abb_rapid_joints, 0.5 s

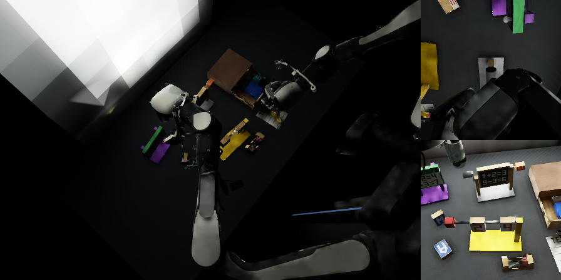R joints -50 -51 58 -66 43 -77, 379 -177 48, 17 1 -99, -4 100 0, 39, tips -48 -103 67, -48 -39 72, -30 -74 2, -42 -74 -12, -52 -71 -29. L joints 17 -68 70 66 46 -12, 542 119 171, 3 -26 -97, 100 9 0, 30, tips 11 -97 78, 11 -41 79, 18 -73 14, 36 -72 6, 55 -70 -2. Camera 239 317 1011, 19 -21 -96, -76 -65 0
T_ROB_R: MoveAbsJ [-50.1,-50.7,57.6,-66.1,43.2,-77.1], vmax, fine, tool0;
T_ROB_R: g_MoveTo 38.7;
T_ROB_R: Set_thumb [-47.9,-103.3,66.6];
T_ROB_R: Set_index [-47.9,-38.8,72.2];
T_ROB_R: Set_middle [-29.9,-74.4,2.2];
T_ROB_R: Set_ring [-41.6,-73.6,-11.5];
T_ROB_R: Set_little [-52.2,-71.3,-29.4];
T_ROB_L: MoveAbsJ [17.0,-67.7,69.7,66.0,46.1,-11.5], vmax, fine, tool0;
T_ROB_L: g_MoveTo 30.3;
T_ROB_L: Set_thumb [10.6,-97.2,77.8];
T_ROB_L: Set_index [11.2,-41.1,78.9];
T_ROB_L: Set_middle [18.4,-73.0,14.5];
T_ROB_L: Set_ring [36.4,-72.3,5.6];
T_ROB_L: Set_little [55.3,-70.4,-1.8];

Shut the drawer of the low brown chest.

T_ROB_R: MoveAbsJ [-52.6,-54.1,60.4,-62.9,43.8,-80.6], vmax, fine, tool0;
T_ROB_R: g_MoveTo 35.5;
T_ROB_R: Set_thumb [-47.8,-103.8,66.6];
T_ROB_R: Set_index [-47.8,-38.5,72.2];
T_ROB_L: g_MoveTo 37.6;
T_ROB_L: Set_thumb [10.6,-97.1,77.8];
T_ROB_L: Set_index [11.2,-41.5,78.8];
